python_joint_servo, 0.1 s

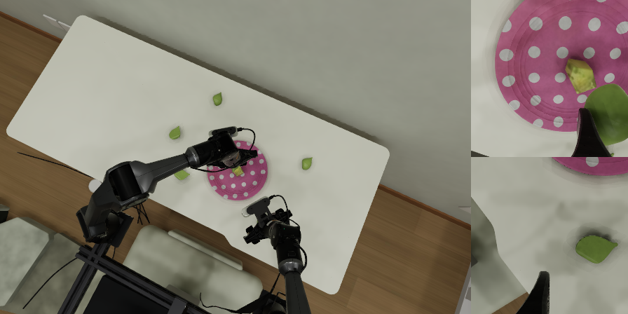R joints 27 93 -45 16 41 -42, 233 -148 137, 1 21 -98, 84 -53 -11, 81. L joints -35 126 -102 -3 64 -72, 368 24 140, 2 -13 -99, 60 -79 11, 34. Camera 234 -54 1097, 16 8 -98, 46 -89 0
right.servo_j([0.463, 1.628, -0.790, 0.274, 0.709, -0.738])
right.gripper.move(0.081)
left.servo_j([-0.612, 2.195, -1.783, -0.053, 1.124, -1.261])
left.gripper.move(0.034)

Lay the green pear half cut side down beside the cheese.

right.servo_j([0.506, 1.806, -0.785, 0.040, 0.594, -0.549])
right.gripper.move(0.082)
left.servo_j([-0.677, 2.359, -1.900, 0.213, 1.105, -1.497])
left.gripper.move(0.027)
